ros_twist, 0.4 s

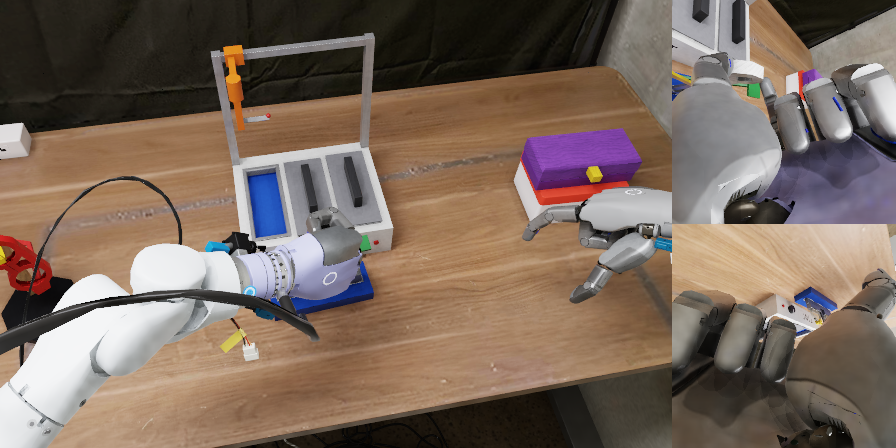R 421 -301 188, -8 42 -90, -99 -17 1, 92, tips -77 -107 229, -76 -218 230, -30 -142 132, -9 -145 128, 10 -152 121. L 529 6 204, 92 -14 -37, -13 -99 6, 33, tips -57 151 216, -57 198 218, -24 158 120, -4 160 116, 15 165 107. Camera 37 98 885, 59 -13 -79, -22 -98 0

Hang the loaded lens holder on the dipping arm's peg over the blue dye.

right_twist: {linear: {x: 0.000, y: 0.000, z: 0.000}, angular: {x: 0.00, y: 0.00, z: 0.00}}
right_gripper: {position: 0.095}
right_thumb: {thumb_x: 0.000, thumb_y: 0.000, thumb_z: 0.000}
right_index: {index_x: 0.000, index_y: 0.000, index_z: 0.000}
right_middle: {middle_x: 0.000, middle_y: 0.000, middle_z: 0.000}
right_ring: {ring_x: 0.000, ring_y: 0.000, ring_z: 0.000}
right_little: {little_x: 0.000, little_y: 0.000, little_z: 0.000}
left_twist: {linear: {x: 0.004, y: 0.003, z: 0.151}, angular: {x: -0.03, y: 0.02, z: 0.44}}
left_gripper: {position: 0.000}
left_thumb: {thumb_x: 0.000, thumb_y: 0.000, thumb_z: 0.000}
left_index: {index_x: 0.000, index_y: 0.000, index_z: 0.000}
left_middle: {middle_x: 0.000, middle_y: 0.000, middle_z: 0.000}
left_ring: {ring_x: 0.000, ring_y: 0.000, ring_z: 0.000}
left_little: {little_x: 0.000, little_y: 0.000, little_z: 0.000}
